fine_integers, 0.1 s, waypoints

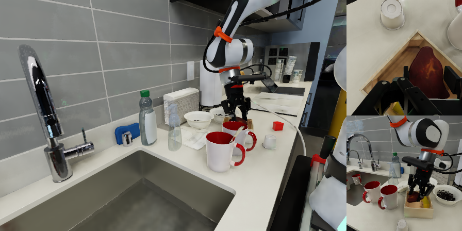R 343 -223 246, -37 22 -90, 45 89 3, 55. Camera 94 462 519, 64 -69 -33, -74 -67 -4
34286,-22276,24603,-6127,-26452,-1850,5485

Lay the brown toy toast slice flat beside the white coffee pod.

33614,-22487,25346,-6049,-26349,-1813,1455
